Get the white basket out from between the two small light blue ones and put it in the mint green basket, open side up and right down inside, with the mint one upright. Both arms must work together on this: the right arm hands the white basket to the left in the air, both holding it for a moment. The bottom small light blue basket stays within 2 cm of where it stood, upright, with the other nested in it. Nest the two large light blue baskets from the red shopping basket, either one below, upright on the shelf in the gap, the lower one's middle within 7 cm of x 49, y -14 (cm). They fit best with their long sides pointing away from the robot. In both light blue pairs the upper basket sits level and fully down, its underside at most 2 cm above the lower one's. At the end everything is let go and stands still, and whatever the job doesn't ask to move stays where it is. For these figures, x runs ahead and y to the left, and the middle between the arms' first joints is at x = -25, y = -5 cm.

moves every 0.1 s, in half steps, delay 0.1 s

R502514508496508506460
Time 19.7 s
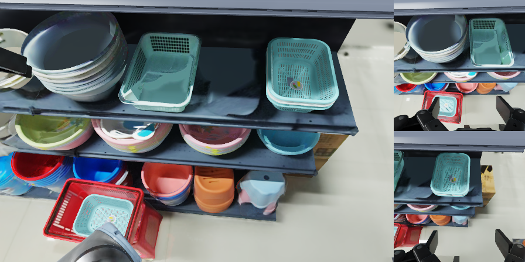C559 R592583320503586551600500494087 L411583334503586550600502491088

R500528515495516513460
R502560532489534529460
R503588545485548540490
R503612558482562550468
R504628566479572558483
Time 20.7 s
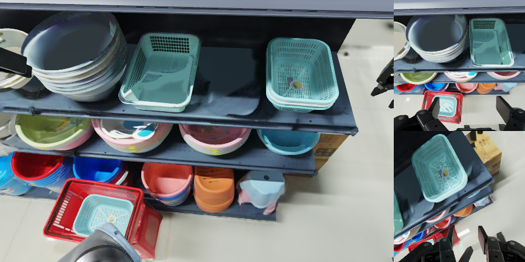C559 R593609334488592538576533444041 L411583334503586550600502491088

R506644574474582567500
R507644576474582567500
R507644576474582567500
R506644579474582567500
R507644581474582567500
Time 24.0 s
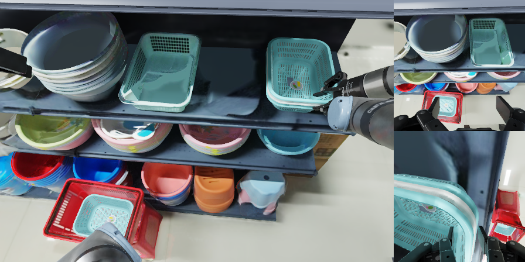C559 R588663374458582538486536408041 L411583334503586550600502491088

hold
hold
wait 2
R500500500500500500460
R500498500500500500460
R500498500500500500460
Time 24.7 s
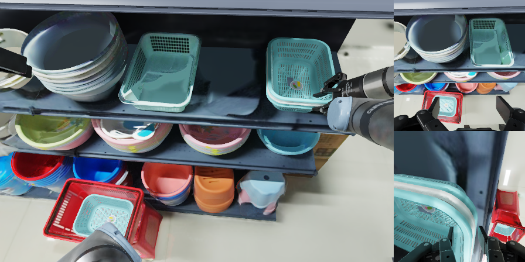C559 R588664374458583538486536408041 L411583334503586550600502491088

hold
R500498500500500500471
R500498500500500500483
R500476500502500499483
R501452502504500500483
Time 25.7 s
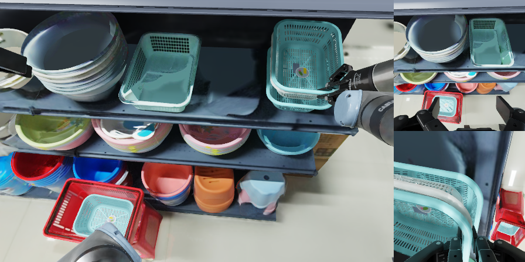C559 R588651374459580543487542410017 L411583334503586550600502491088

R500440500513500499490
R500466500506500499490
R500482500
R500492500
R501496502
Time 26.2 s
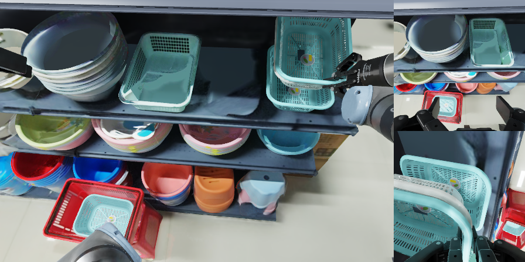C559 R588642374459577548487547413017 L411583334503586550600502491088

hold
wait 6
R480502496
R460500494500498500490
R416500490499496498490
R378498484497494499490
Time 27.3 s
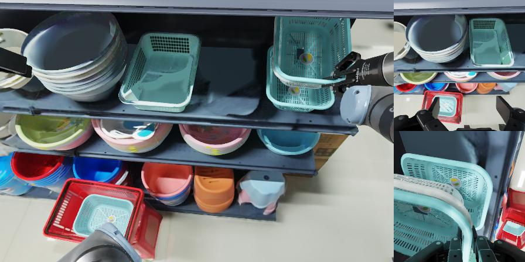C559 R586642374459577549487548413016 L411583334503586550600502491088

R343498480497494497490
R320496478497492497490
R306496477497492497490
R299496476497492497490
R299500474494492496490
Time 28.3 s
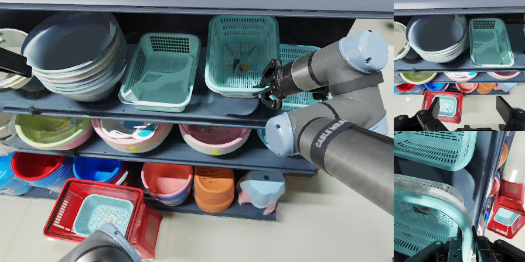C559 R535644369458581541495543410016 L411583334503586550600502491088

R463636491476498500490
R481632491478500501490
R490608493483500501490
R496586495487500501490
R500556496491500500490
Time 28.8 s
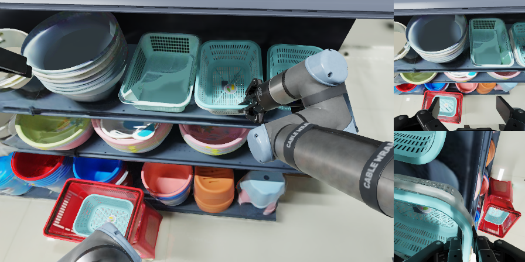C559 R529663368457585531496533406016 L411583334503586550600502491088

R501536497
R500520496
R501512497
R501508497
R501506497
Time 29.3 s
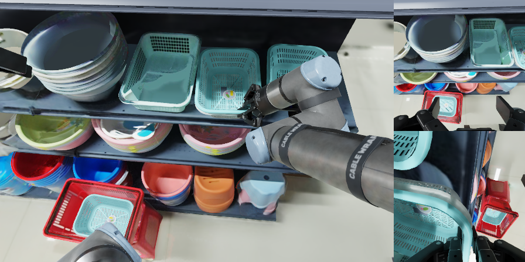C559 R528668368457586529496530405016 L411583334503586550600502491088

R501504497
hold
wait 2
R501502497498500501514
R501502497498500501513
R498494496500500500513
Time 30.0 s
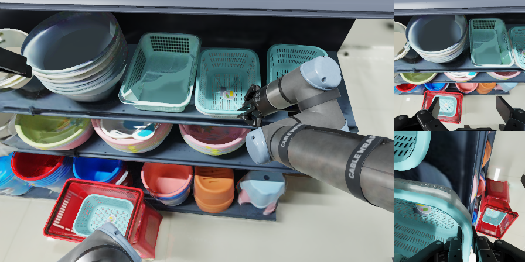C559 R529668368457586529496530405016 L411583334503586550600502491088

R497488493500500500513
R494478492500500500509
R492468488
R493470490
R497478493
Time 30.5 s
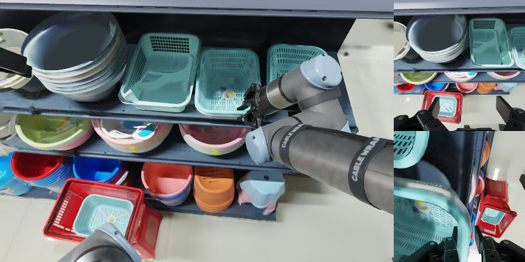C559 R528667367457586528496529404029 L411583334503586550600502491088

R497484495
R499490498
R499494498
R500494500
R500496500
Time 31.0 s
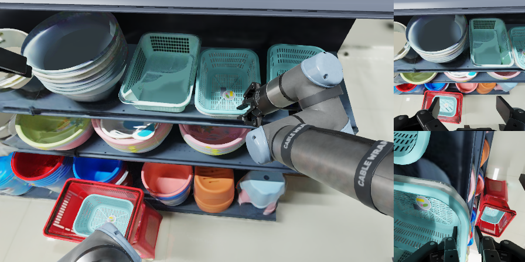C559 R528665366457586528496529404029 L411583334503586550600502491088

hold
hold
hold
hold
R500500500500500500470
R500500500500500500470
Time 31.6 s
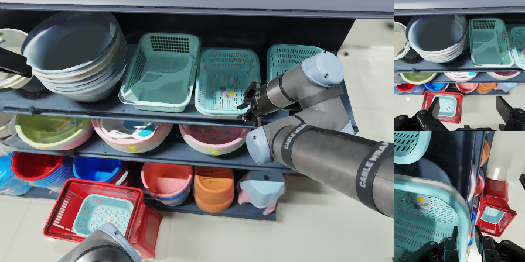C559 R528664366457586528496529405029 L411583334503586550600502491088

R500500500500500500470
hold
R500500500500500500483
R500500500500500500485
R500478500503500501485
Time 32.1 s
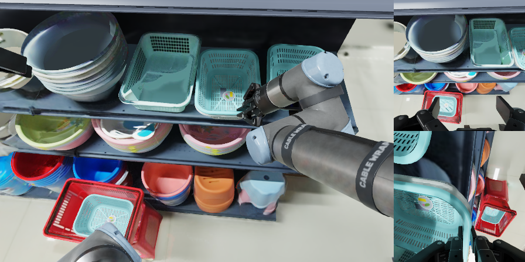C559 R528664366457586528496530405014 L411583334503586550600502491088

R500454500504500500485
R500412500513500500490
R499376503522500499490
R500370504526500499490
R499376503525500497490
R499408503519500498490
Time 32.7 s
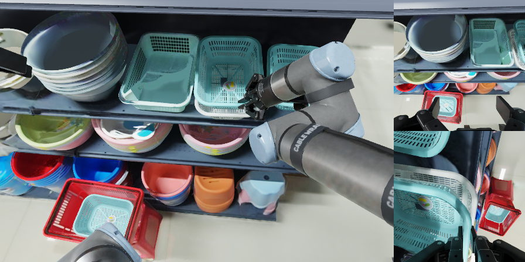C559 R528652366457584535496536407014 L411583334503586550600502491088

R500440500513500499490
R500466500506500499490
R501482502
R499490503
R499494503
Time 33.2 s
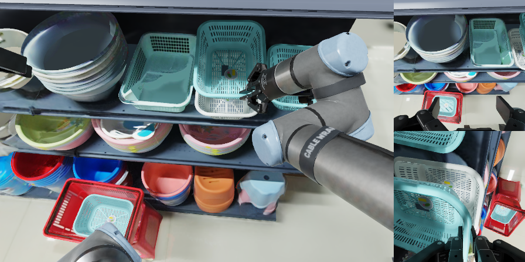C559 R528643366458582540496542409014 L411583334503586550600502491088

R499496503
hold
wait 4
R521502501
R541500503502502499490
R588500510
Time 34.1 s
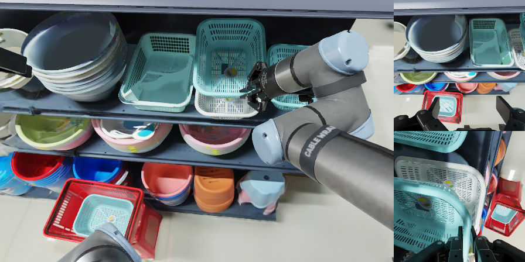C559 R528642366458581540496543410014 L411583334503586550600502491088

R628498514503506501490
R664498516504506500490
R687496519504508500490
R701496519504508500490
R706494521504508500490
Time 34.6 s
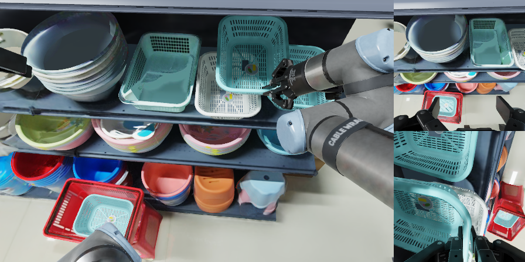C559 R547642369459581543494544411014 L411583334503586550600502491088

R709498522504508500490
R709500522503508501490
R678530517496508502490
R647558513487506501490
R598588507479504503490
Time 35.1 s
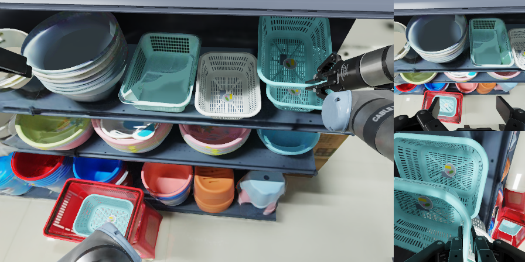C559 R577642372461580545490545411014 L411583334503586550600502491088

R561608503472504502490
R533610500472502502490
R514608498475502503490
R508590498481500502490
R504574498486500502490
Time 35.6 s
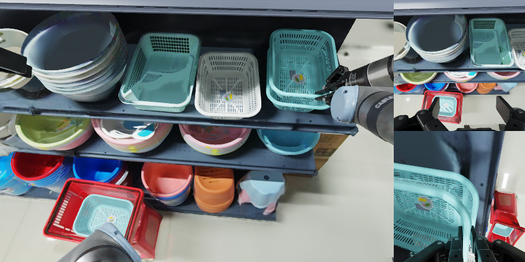C559 R587656373461585536488534407014 L411583334503586550600502491088

R502550499492500502490
R501532497
R500518500
R500510500
R499506498
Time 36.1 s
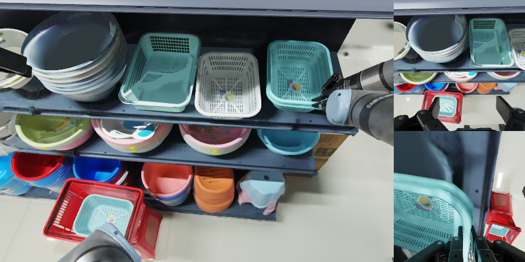C559 R587663373460586532488530405014 L411583334503586550600502491088

R501506497
R501504497
hold
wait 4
R500500500497500499527
R500500500497500499527
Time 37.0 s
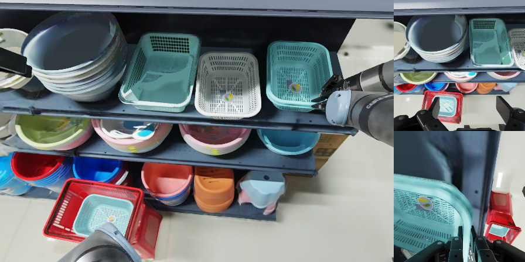C559 R587664373460586532488530405014 L411583334503586550600502491088

R506482495502500499527
R515464489504500500527
R490444483508500498520
R465430472510500498500
R412448472506500495500
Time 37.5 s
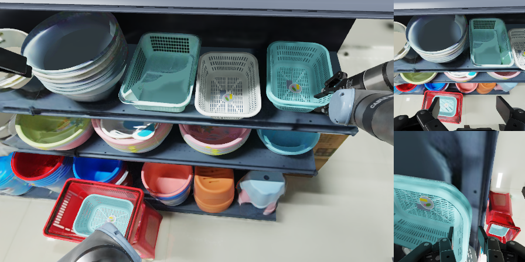C559 R588661371460586533488530405041 L411583334503586550600502491088

R368470473503500492500
R334490475500500491500
R314504478498502490500
R303510479498502490500
R297514480496502491500
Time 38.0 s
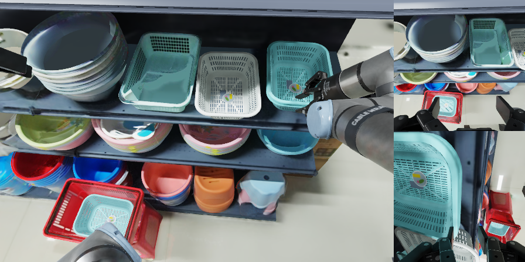C559 R569658367464587533489531406042 L411583334503586550600502491088

R301514480497502493500
R306514480497500493500
R336512484497500495500
R366508487
R408506492
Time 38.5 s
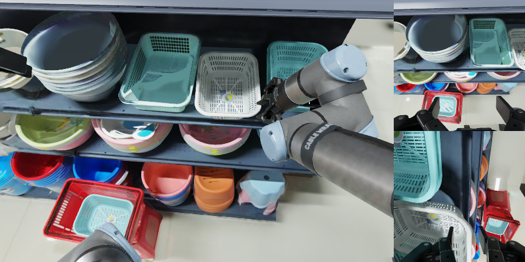C559 R540660364468590531489529405042 L411583334503586550600502491088

R443504496
R468500497
R482498499
R492496502
R496496502
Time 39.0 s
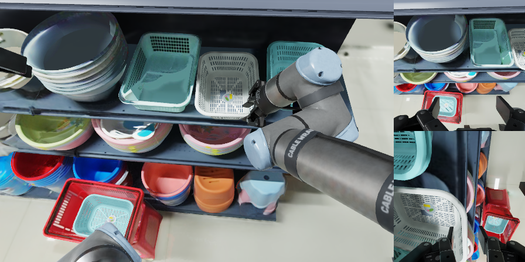C559 R531661363469590531490529405042 L411583334503586550600502491088

hold
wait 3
R497516508
R492534515500496500500
R485552520
R482564524500494500500
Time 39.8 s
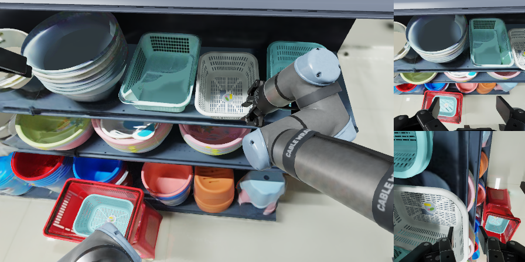C559 R530662364469590531490529405042 L411583334503586550600502491088

R486552517
R490538511
R494522505
R496512502
R498508501
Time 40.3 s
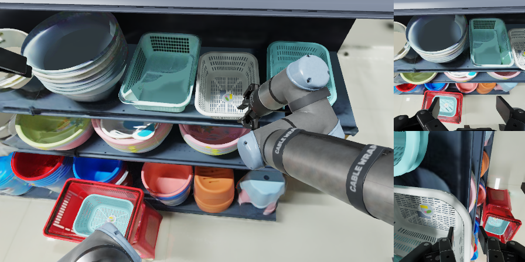C559 R529669367468590531492530405042 L411583334503586550600502491088

R498504501
hold
hold
hold
hold
R501498497500500500460 L518510505503510501460
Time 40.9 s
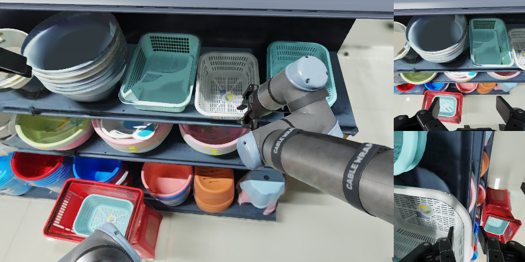C559 R528670367468590530492529405042 L411583334503586550600502491088

R501498497500500500460 L535520510504520505460
R502498499500500500460 L574542523509542509460
L607560532512562512490
R502500499500500500471 L638578540516580515464
R502500499500500500485 L657590544519592518479
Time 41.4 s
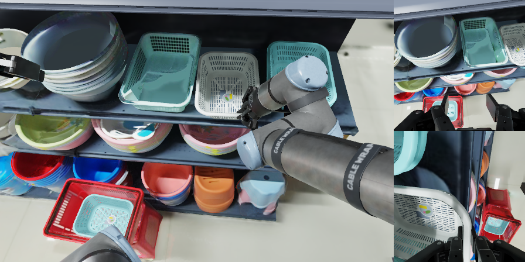C559 R528669367468590530492529405015 L418587337508585552597505476055

R500482500500500500485 L670598547520598519494
R500464500500500500485 L677602548520600519494
R500432496506504499490 L681604548520602519500
R498402492513506499490 L681604548522602519500
R498378486518512496490 L682604546522604519500
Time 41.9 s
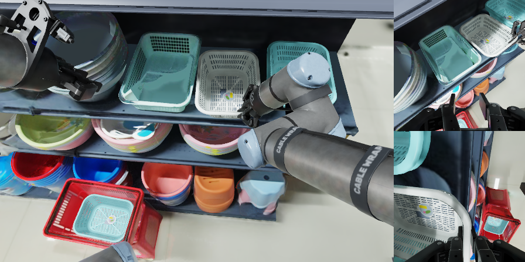C559 R529666367468590531492530405015 L443601344527581551573518434042

R497364479524514495490 L682604546522604519500
R498376477522514496490 L682604546522604519500
R497390479521514497490 L682606546520604519500
R500424485514510498490 L682606546520602519500
R498452492510506498490 L683604547520598519500
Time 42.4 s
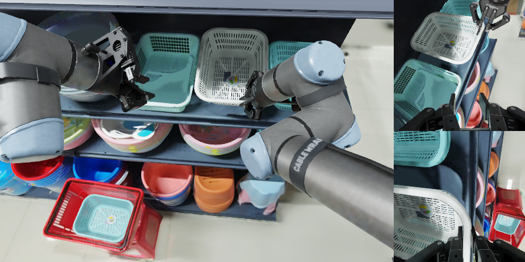C559 R528647364472586542487540409015 L470617351544580541526532409042

R500476496506504499490 L678594556517578514500
R499488498 L676588562514560511500
R500496500 L650570556508538507500
L622556549504522505500
L582536535503512503500
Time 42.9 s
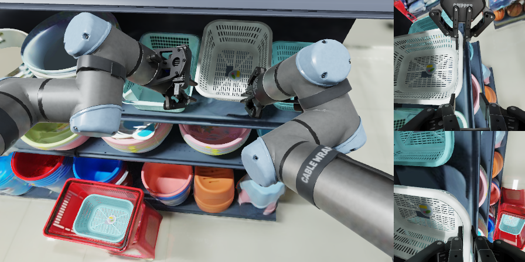C559 R528643363473585546485543411015 L496630360552581528488540409042

L552522522
L528512513
L514506507
L506502504
hold
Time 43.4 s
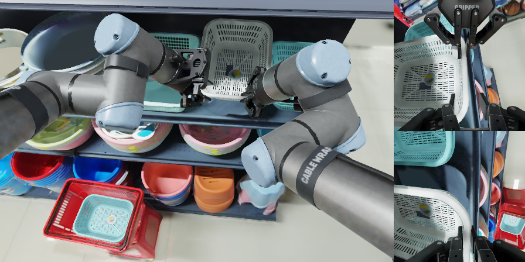C559 R528643363473585546485543411015 L504634363552581527484541410042

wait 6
L506510504
L512522508
L522536514
L530548517501500497500
L531550519
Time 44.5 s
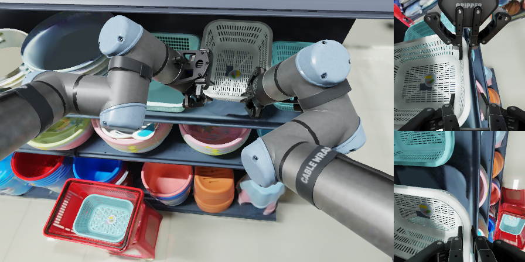C559 R528643363473585546485543411014 L505636364552581528484541410042

L530550517
L523538511
L516526506
L510516502
L504510500
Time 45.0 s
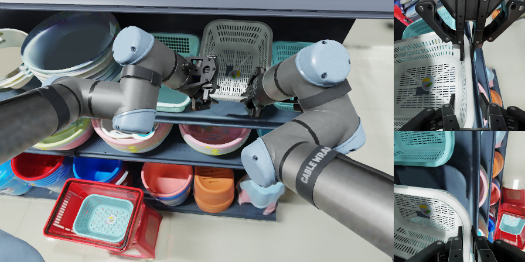C559 R528643363473585546485543411014 L509642366553580528485541410042

L502506499
hold
hold
hold
hold
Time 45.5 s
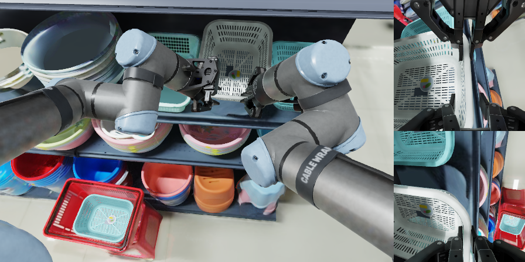C559 R528643363473585546485543411014 L510643366553580528485541410042

L498496501
hold
L498496501
L500496500
hold
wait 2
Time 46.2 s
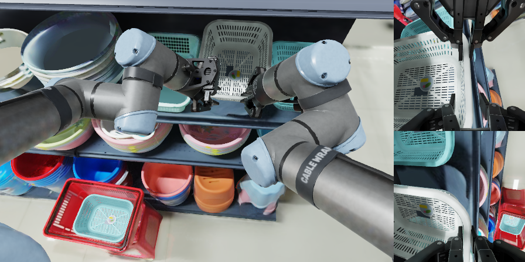C559 R528643363473585546485543411014 L510643366553580528485541410042

hold
hold
L500500500500498500460
L500500500500500500460
L500500500500500500460
hold
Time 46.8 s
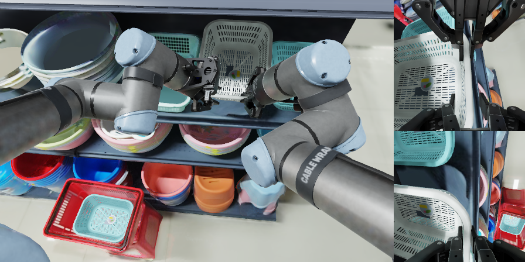C559 R528643363473585546485543411014 L510643366553580528485541410037

L500500500500500500468
L500502500500500500483
L500500500500500500485
L500500500500500500485
L500500500500500500485
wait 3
R499500498500500500527
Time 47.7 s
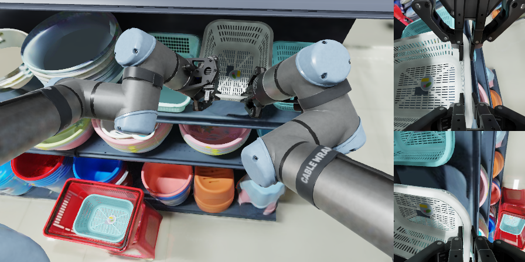C559 R528643363473585546485543411015 L510643366553580528485541410015

R499500498500500500527
R506482489500500500527
R510466480500500500527
R539448466500500500519
R566436456
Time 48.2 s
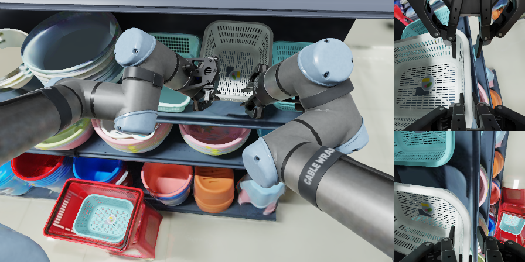C559 R529641362473585546485543411040 L510643366553580528485541410015

R613442450 L480500505
R654452446 L462498509503498501490
R684462445 L418496518504498500490
R701470444 L381494524507498501490
R710474444 L347492531509498500490
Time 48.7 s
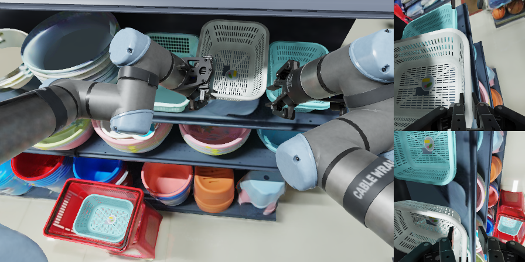C559 R546633355473585546485543411041 L505642368553580529485542411015

R714476443 L324490535509498500490
R710478444 L313488538511496499490
R708478445 L305488540511496499490
R675480454 L303488541511496499490
R646482463 L301488542511496499490
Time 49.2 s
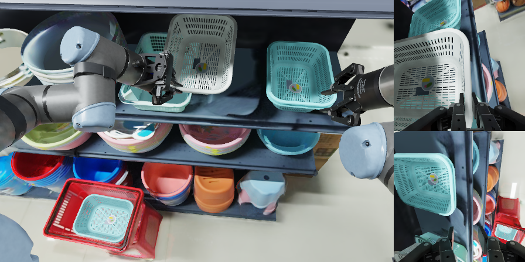C559 R578629347473585546485543411041 L480641373552578534486547413015

R598486474 L318508549509498500490
R561492485 L335528557506498499490
R533496491 L381558566500498500490
R516498497 L422584574496498500490
R508500498 L456588567494498501490
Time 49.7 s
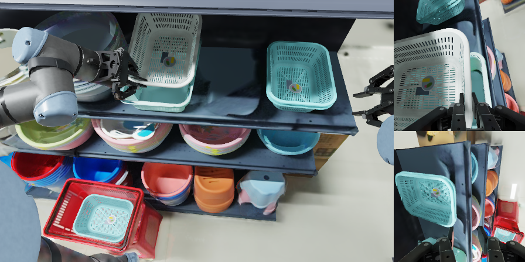C559 R592627343473585546485543411041 L454643381551577537488550414015

L479584560494500501490
L491562542
L497540526
L500522515
L500510509
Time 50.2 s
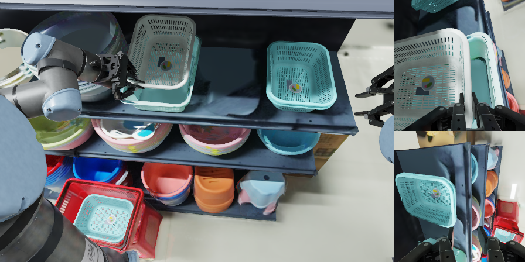C559 R593627343473585546485543411041 L450654389551578535488547413015

L500506504
hold
hold
hold
hold
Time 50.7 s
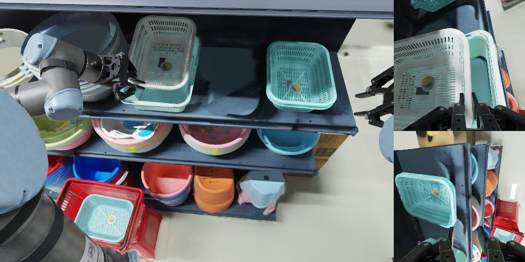C559 R593627343473585546485543411041 L450655390551578535487547413015

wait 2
L502516508490500498490
L505534515478500495490
L505550520471500494490
L506562522465500492490
L504560518469500495490
L503558512473500495490
L501544506481500498490
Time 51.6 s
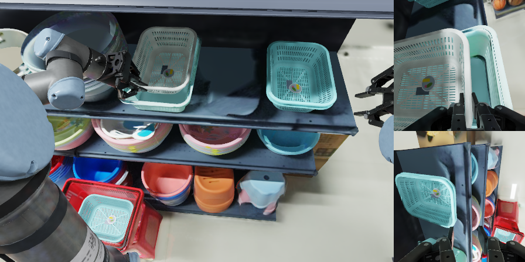C559 R593627343473585546485543411041 L451662393554581524489535407015

L497532503488500499490
L492520502494500501490
L486510502
L486506502499500507490
L487506501501500511490
